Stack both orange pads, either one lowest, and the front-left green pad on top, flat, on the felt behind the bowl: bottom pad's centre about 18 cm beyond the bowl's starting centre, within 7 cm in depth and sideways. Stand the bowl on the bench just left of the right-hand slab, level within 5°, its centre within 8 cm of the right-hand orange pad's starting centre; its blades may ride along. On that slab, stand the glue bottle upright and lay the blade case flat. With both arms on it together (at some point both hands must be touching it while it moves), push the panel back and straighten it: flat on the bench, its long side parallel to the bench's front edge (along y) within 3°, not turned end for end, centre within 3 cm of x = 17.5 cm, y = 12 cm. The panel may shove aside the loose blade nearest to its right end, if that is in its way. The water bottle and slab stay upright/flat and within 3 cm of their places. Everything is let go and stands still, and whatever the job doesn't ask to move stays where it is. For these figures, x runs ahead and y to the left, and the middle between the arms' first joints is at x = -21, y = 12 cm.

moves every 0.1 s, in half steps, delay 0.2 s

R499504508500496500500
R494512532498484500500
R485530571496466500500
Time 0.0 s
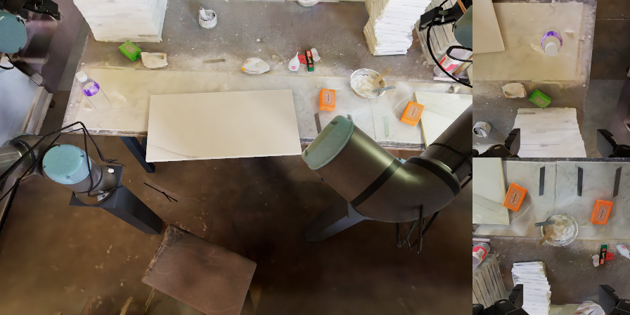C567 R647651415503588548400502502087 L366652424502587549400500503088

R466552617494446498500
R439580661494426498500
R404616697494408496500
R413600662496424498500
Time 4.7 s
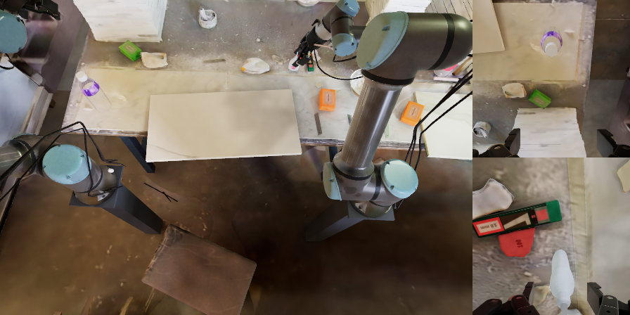C567 R568746472459591508482501402065 L366652424502587549400500503088

R500520498498500500460
R500514498498500500460
R500508498498500500460
R500506498
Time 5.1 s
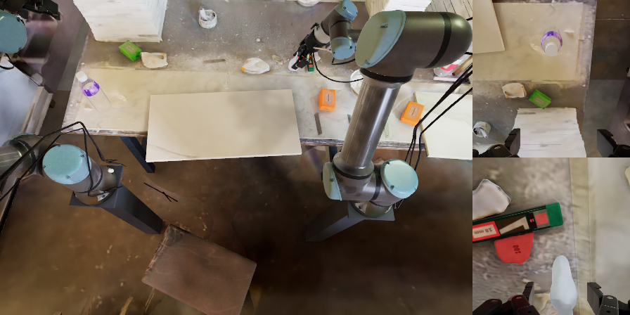C567 R568749472459591508482500402065 L366652424502587549400500503088

R500502498500500500460
R500502498500500500460
R500500498500500500469
R500500498500500500470
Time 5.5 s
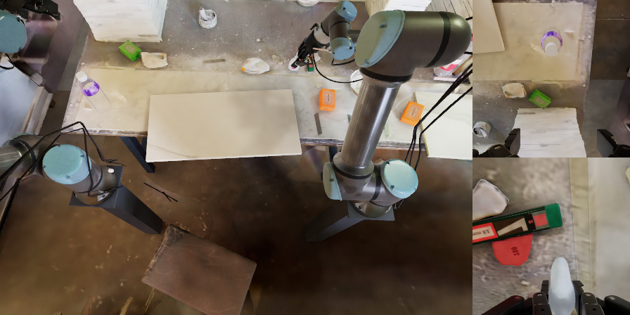C567 R568749471459591507482500402030 L366652424502587549400500503088

R500500498500500500470
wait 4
R500488500
R500476500
R500464500
R500454502
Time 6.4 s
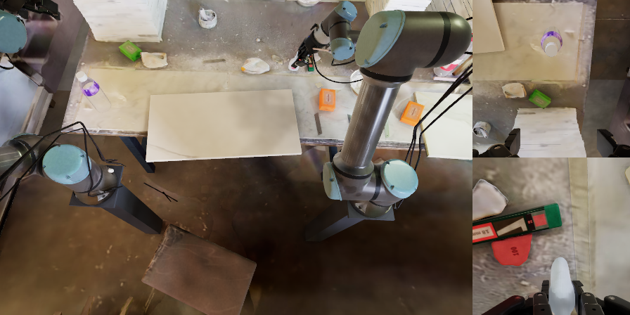C567 R568749471459591507482500402030 L366652424502587549400500503088

R500448504
R500446504
R500446504
R500450504
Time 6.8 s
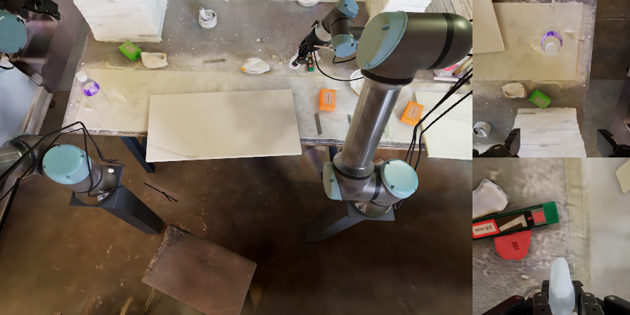C567 R568744471459591507482499402030 L366652424502587549400500503088

R500462504
R500474504
R500484504
R500490504
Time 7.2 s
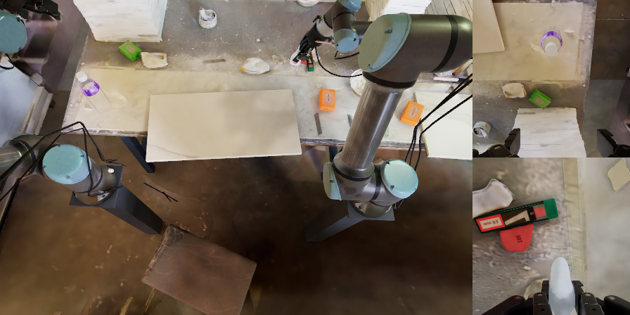C567 R568739471459591507482499402030 L366652424502587549400500503088

R500494504
R500496504
hold
hold
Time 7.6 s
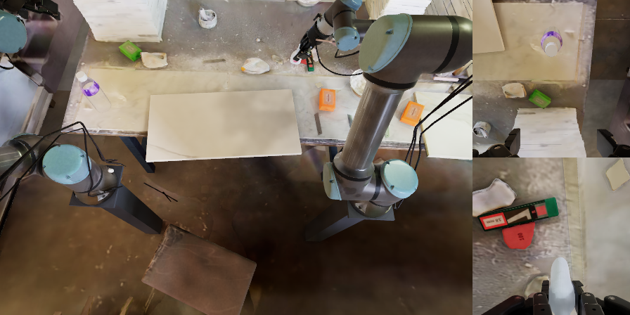C567 R568738471459591507482500402030 L366652424502587549400500503088

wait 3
R508504501500504500490
R533504510498514498490
R574506521498528496490
R623508532494546494490
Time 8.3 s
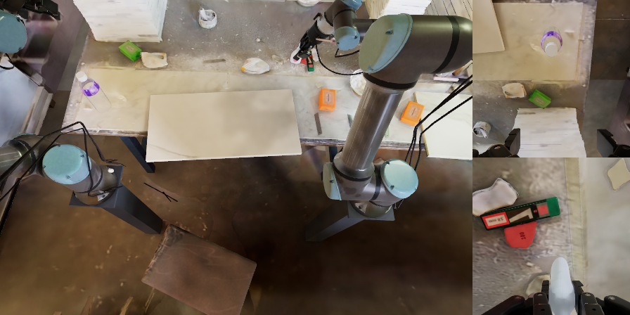C567 R568738472459591508482500402030 L366652424502587549400500503088

R675508540493566492490
R726506544491584491490
R773506539491602491490
R722504526493582492490
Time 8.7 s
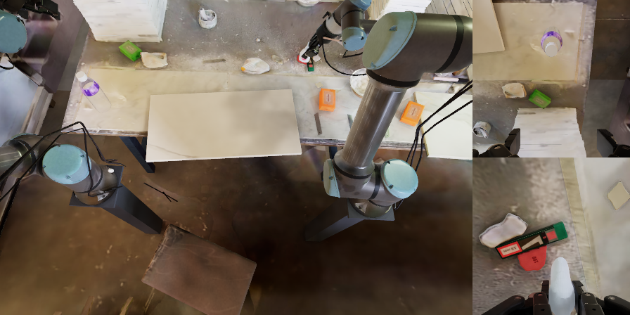C567 R588739477465592515457498410030 L366652424502587549400500503088

R752504516493594492490
R783502500493606492490
R730502496496586494490
R767500477496602494490
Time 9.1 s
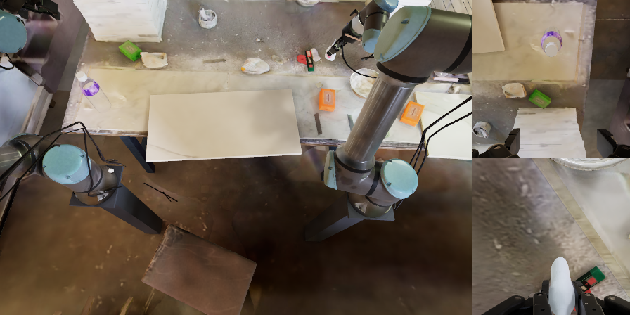C567 R614739480474594523429498429030 L366652424502587549400500503088

R796498455498614494490
R742498457498592494490
R772496435500606494490
R699496446500578496490
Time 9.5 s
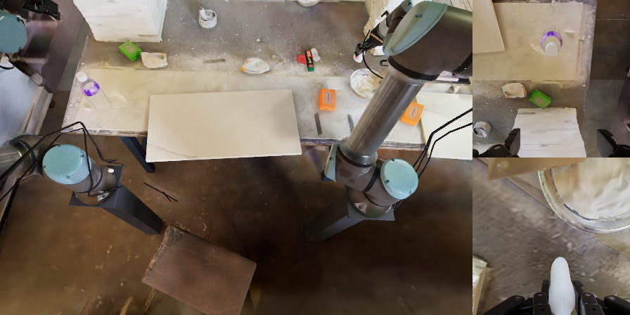C567 R648739477489595530406499466030 L366652424502587549400500503088

R733494419502596496490
R759492392506610496490
R712492407506590498490
R732490381508602495490
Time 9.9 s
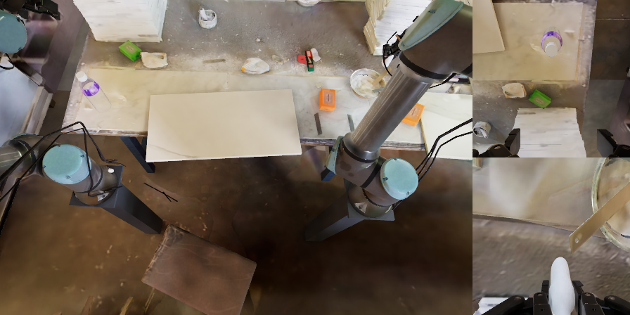C567 R675739469502595532400501503030 L366652424502587549400500503088

R735488359508606495490
R684490383506586496490
R689488364508592495490
R680488357510592495490
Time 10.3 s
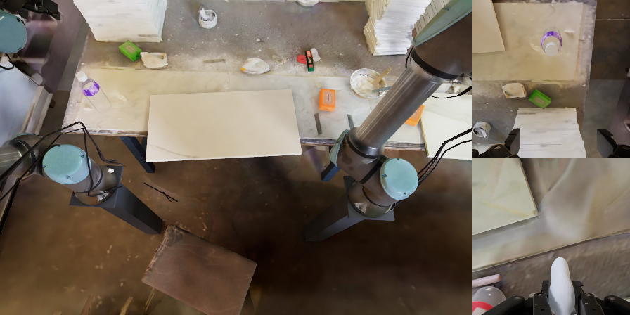C567 R706738453519594530413502549030 L366652424502587549400500503088

R676486347512592495490
R660486348512586493490
R633488366510574495490
R595490397508556495490
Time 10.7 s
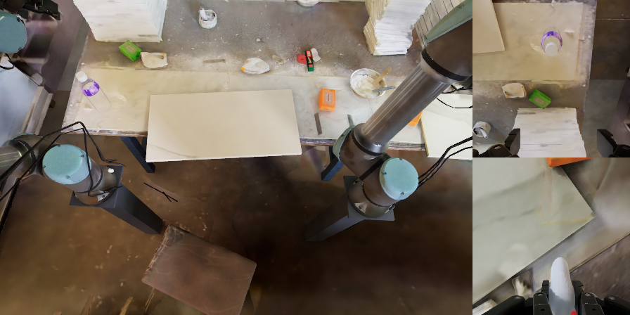C567 R725736439530592525433502574030 L366652424502587549400500503088

R561494432506536498490
R533496460504522498490
R517498479502512498490
R507500489
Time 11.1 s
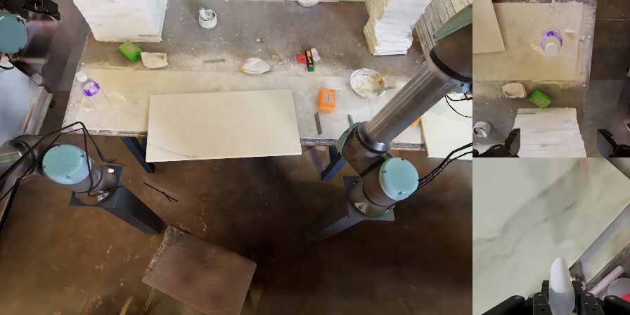C567 R736735427536591520451500587030 L366652424502587549400500503088

R504500494
R502500496
hold
hold
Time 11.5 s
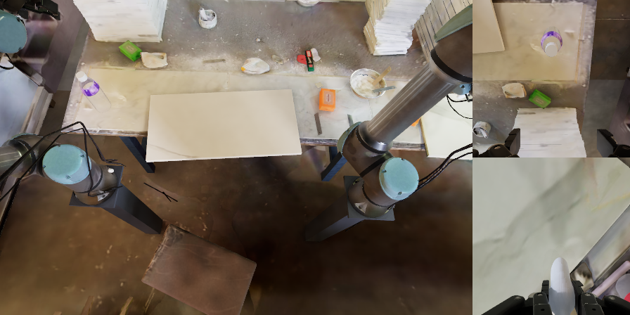C567 R737735426538591520453500588030 L366652424502587549400500503088

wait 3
R499504490
R498508478
R498510472
R498512468
R498514468
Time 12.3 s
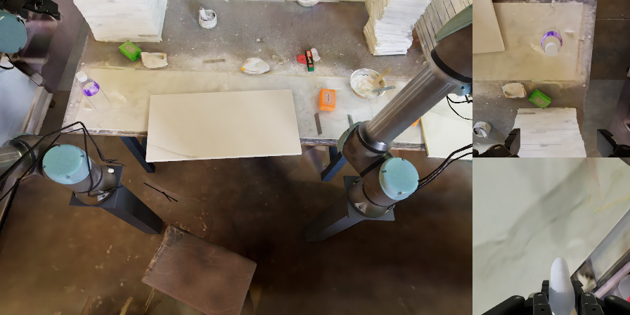C567 R737736424538591519454500589030 L366652424502587549400500503088

R498516472
R498518478
R499524486
R499530492
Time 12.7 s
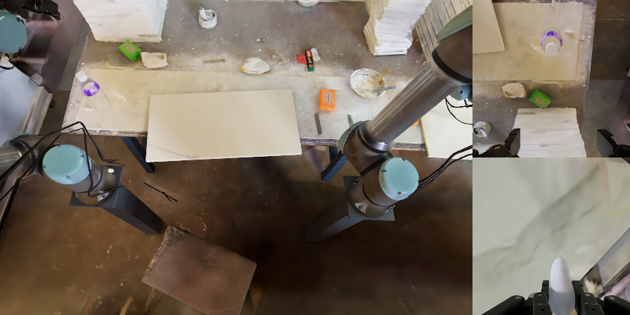C567 R737737420538591519454500589030 L366652424502587549400500503088

R500534496
R500536498
R500532500
R500528500
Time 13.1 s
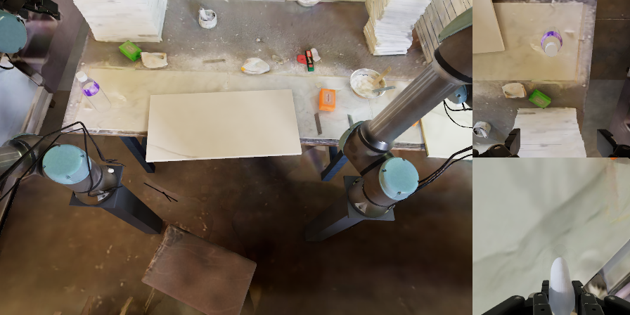C567 R737740419538590520454500589030 L366652424502587549400500503088

R498522500
R498516500
R498512500
R500510500
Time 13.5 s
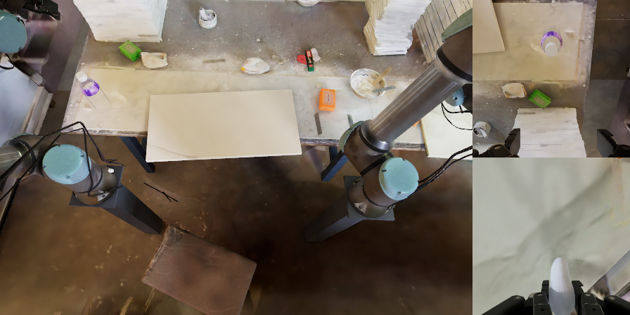C567 R737743419538590520454500589030 L366652424502587549400500503088

R500506500500498502523
R500504500500498502524
R500502500500498502523
R498502500500500502524
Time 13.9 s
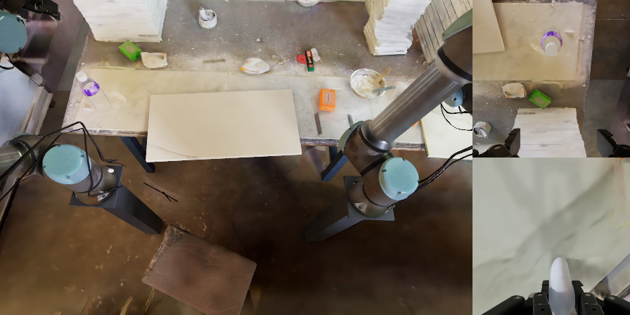C567 R737744419538590520453500588030 L366652424502587549400500503088

R500490502500500500523
R500476502500500500509
R500464502
R500454502
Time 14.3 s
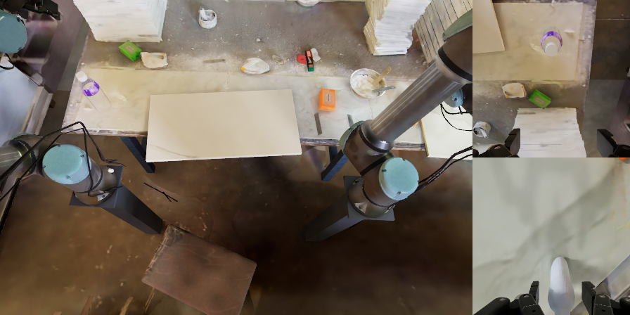C567 R736743419537591520453500588053 L366652424502587549400500503088

R500450502
R500456502
R500456502
R500456502
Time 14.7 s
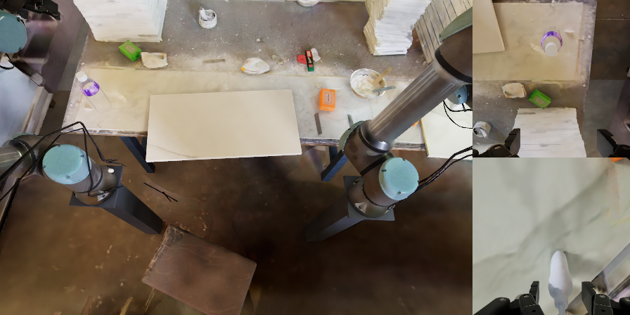C567 R736739419537591520453500588053 L366652424502587549400500503088

R500452502
R500450502
R500448502
R500454502
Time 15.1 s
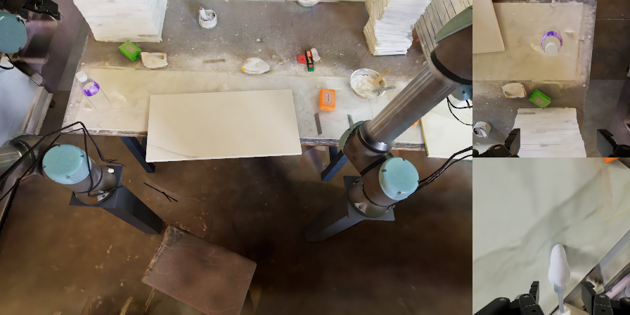C567 R736733419537591520453500588053 L366652424502587549400500503088

R500454502500500500530
R500454502500500500530
R502456502500500500530
R502466502500500500530
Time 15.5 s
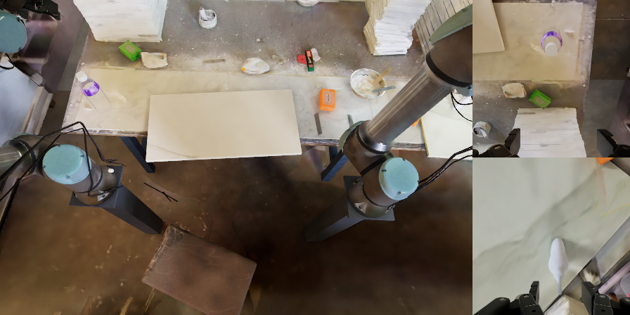C567 R736728419537591520453500588053 L366652424502587549400500503088

R502476502500500500521
R500486502500500500508
R500492502
R500494502
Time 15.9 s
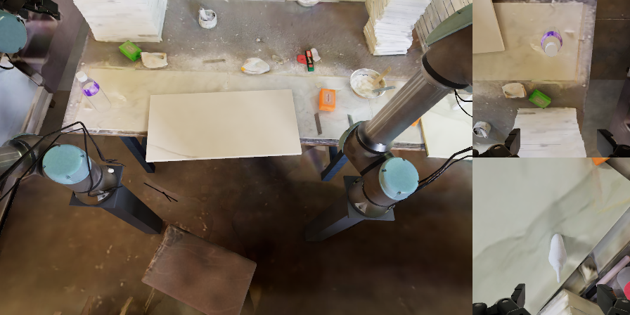C567 R736724419537591520453500588083 L366652424502587549400500503088

R500496502
hold
hold
R470510500494492502500
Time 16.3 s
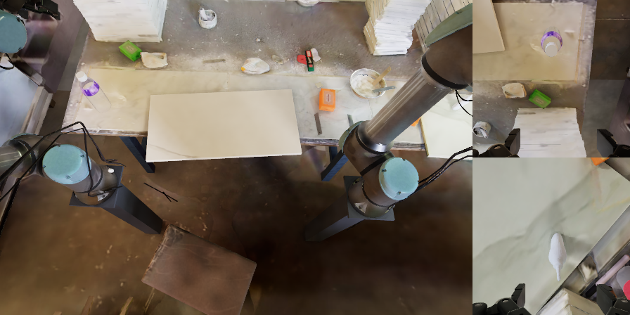C567 R737724419537591520453500588083 L366652424502587549400500503088

R395538495479470510500
R300574480459442517500
R218602456444416524500
R258588457451428521500
R253586439450424524500
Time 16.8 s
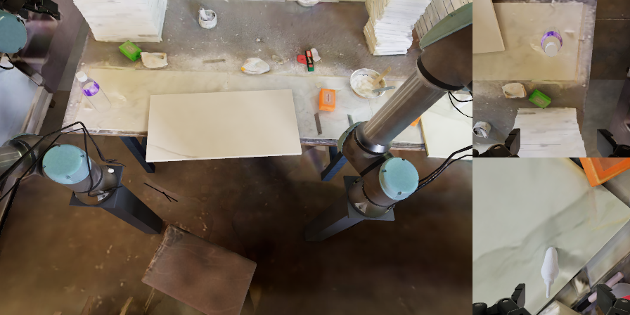C567 R722729419530594515440506580083 L366652424502587549400500503088

R299570438457436519500
R354550450469454514500
R407534464481470509500
R448520478488484505500
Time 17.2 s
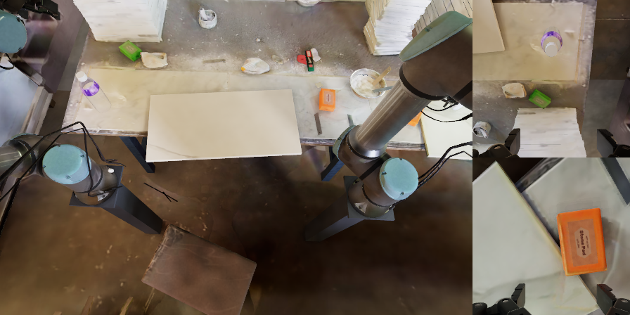C567 R694738412519598503419514557083 L366652424502587549400500503088

R475512488494492502500
R487506493
R494504496
R496502498
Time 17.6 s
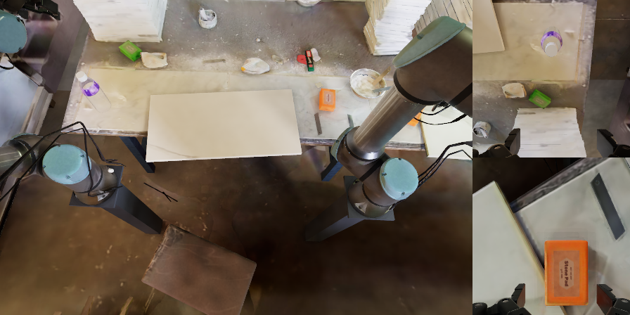C567 R688740410517599500415515551083 L366652424502587549400500503088

hold
hold
hold
hold
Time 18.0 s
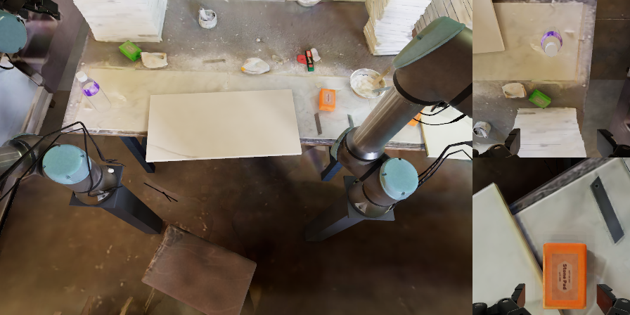C567 R687741409517599499415515550083 L366652424502587549400500503088

R500512498
R498524498
R498524498
R498532498
R498536498
R500542498
R500546498
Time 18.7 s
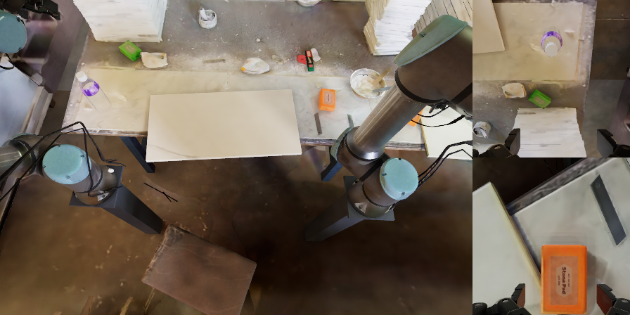C567 R687744409517599499415515550083 L366652424502587549400500503088

R500538500
R500536500
R500532500
R500528500
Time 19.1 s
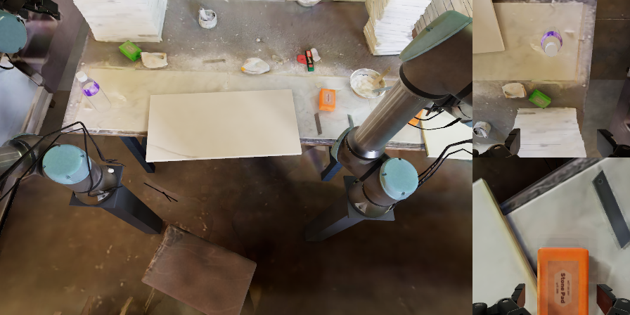C567 R687749409517599499415515550083 L366652424502587549400500503088

R500524500
R500518500500498500460
R500512500500498500460
R500508500500498500460
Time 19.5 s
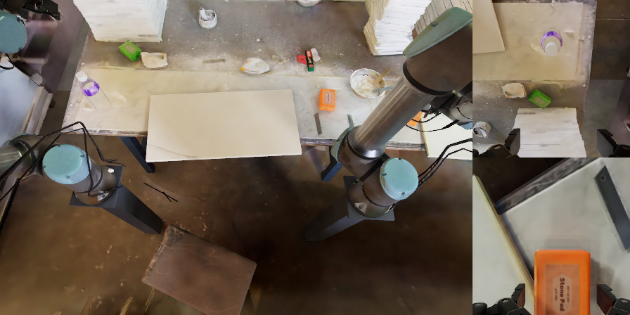C567 R687752409517599499415515550083 L366652424502587549400500503088

R500504500
R500502500500500502460
R500502500500500502460
R500502500500500502460
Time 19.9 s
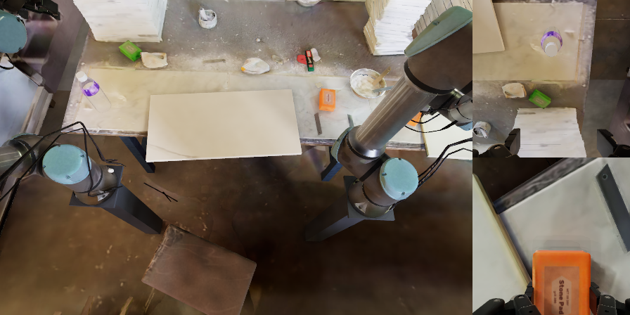C567 R687753409517599500414515549057 L366652424502587549400500503088

R500500500500500500460
R502500500500500500460
hold
hold
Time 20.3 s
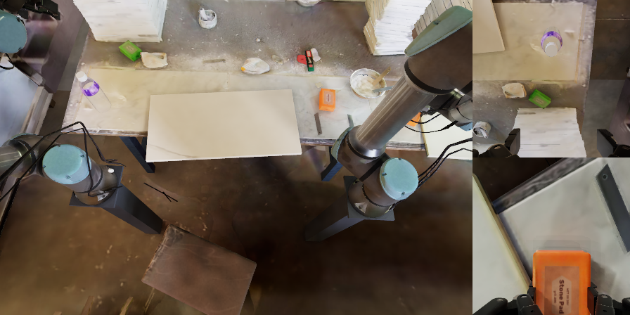C567 R687753409516599500414514549057 L366652424502587549400500503088

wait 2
R500486500
R500476500
R500464500
R500456500
R500452500
R500450500
R500448500
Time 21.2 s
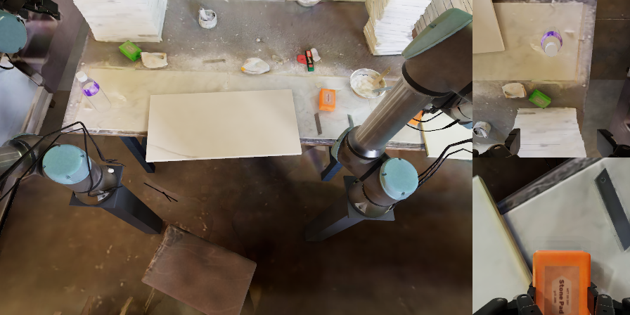C567 R687748409516599500414514549057 L366652424502587549400500503088

R500448500
R500448502
R500448502
R500448502
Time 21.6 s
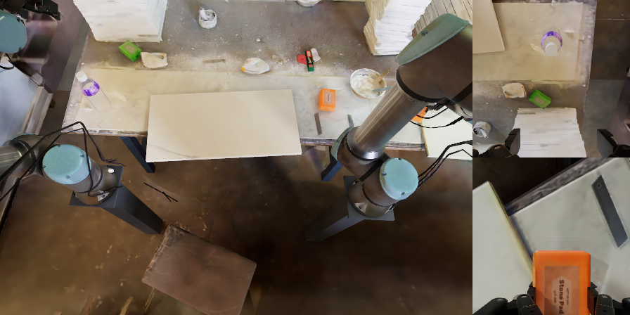C567 R687743409516599500414514549057 L366652424502587549400500503088

R500448500
R500448500
R500448500
R500448500
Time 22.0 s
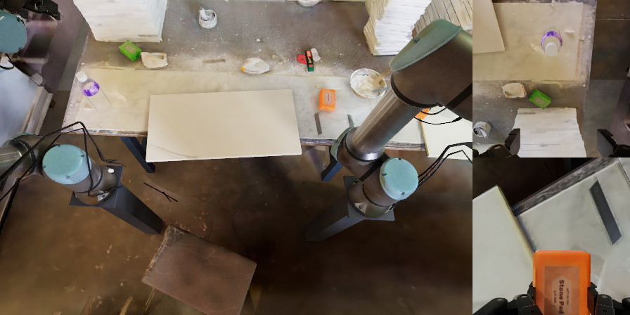C567 R687737409516599500414514549057 L366652424502587549400500503088

R500450500
R500462500
R500474500
R500484500
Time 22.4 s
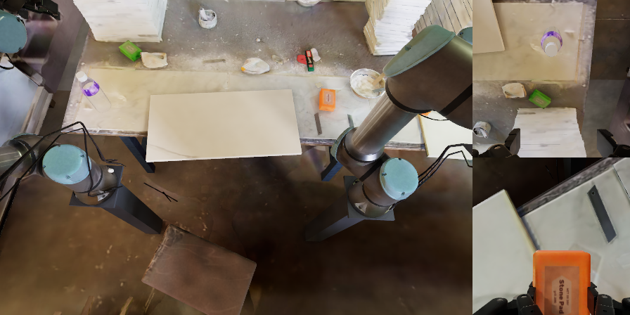C567 R687731409516599500414514549057 L366652424502587549400500503088

R500490500
R500496500
R500498500
hold
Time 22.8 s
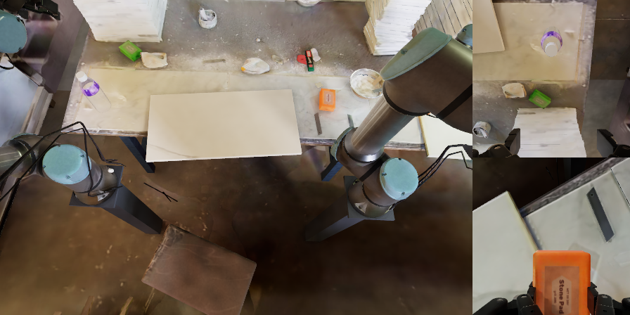C567 R687729409516599500414514549057 L366652424502587549400500503088

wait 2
R495500518500498502490
R485496565500488504490
R463490637501476508490
R427490714499462514490
R433492689499468512490
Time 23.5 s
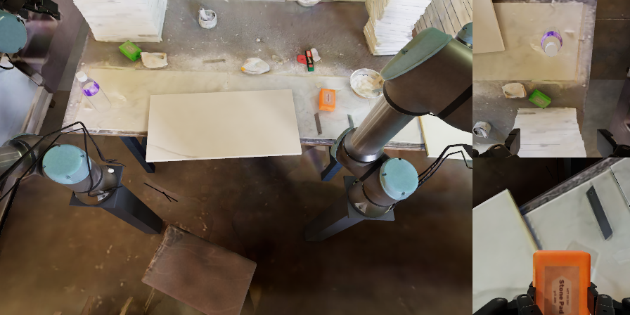C567 R686728416515599501412513545057 L366652424502587549400500503088

R392498736499458514490
R344510766497452516490
R363512718497460514490
R320524735495456514490
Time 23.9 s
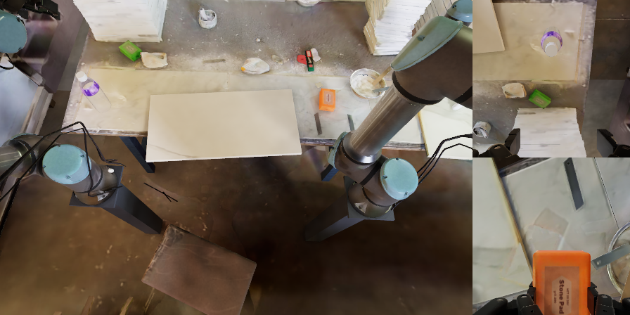C567 R674727444509600502405508530057 L366652424502587549400500503088

R359522666497468510490
R328530672495466512490
R319536659495466510490
R333534636495472510490
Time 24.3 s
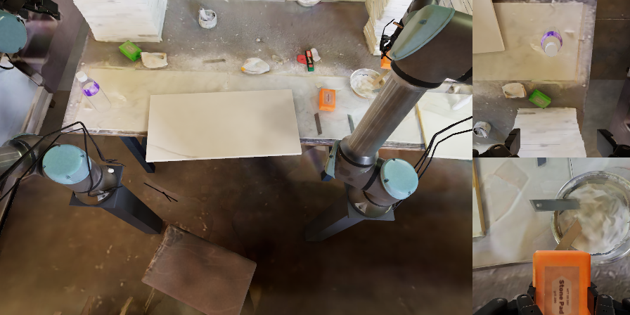C567 R658729465504600502401504516057 L366652424502587549400500503088

R374528595496478506490
R418518558496488504490
R454512529498494502490
R477506514
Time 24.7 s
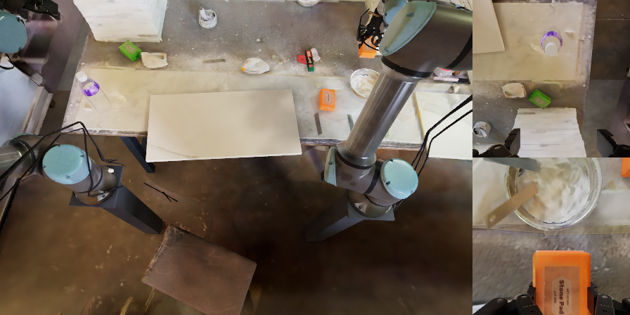C567 R641733480501600500400501505057 L366652424502587549400500503088

R486504507
R492504503
R496504500
hold
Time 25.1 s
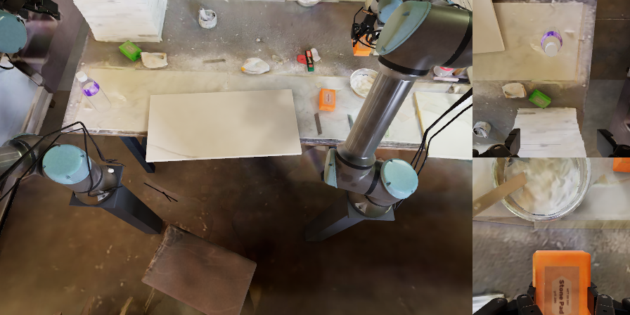C567 R638733482500600500400500504057 L366652424502587549400500503088

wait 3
R502512500
R502524500
R502534500
R502542500
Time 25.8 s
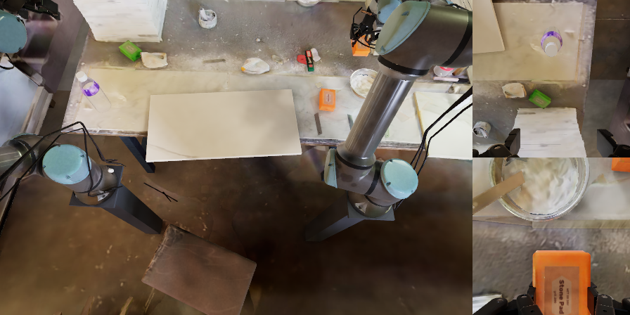C567 R637734482500600500400500504057 L366652424502587549400500503088

R502546500
R502548500
R502544500
R502544500
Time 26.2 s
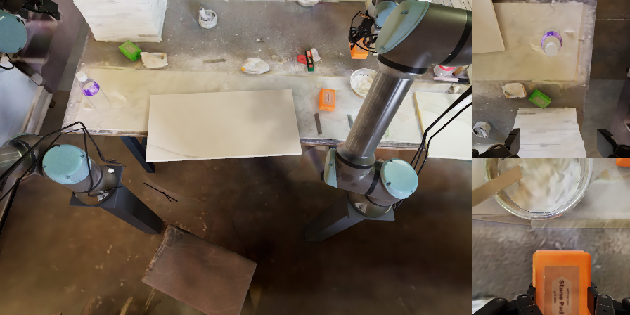C567 R637740482500600500400500504057 L366652424502587549400500503088

R502546498
R500548498
R500548500
R502550500
